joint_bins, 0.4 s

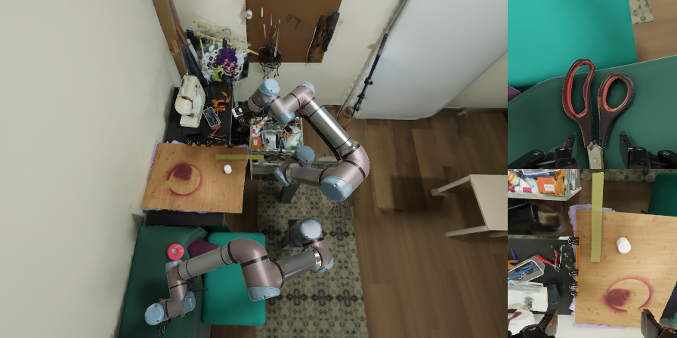R joints 44 -126 110 -95 -70 -42, 378 -276 425, 49 0 -87, -1 100 -1, 88. L joints 109 -41 66 -115 -90 29, 689 590 15, 0 0 -100, 16 99 0, 49. Camera 284 394 1450, 1 -38 -93, -100 -2 0

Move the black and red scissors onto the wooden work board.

128 128 128 128 128 128 255 128 129 129 126 128 128 145
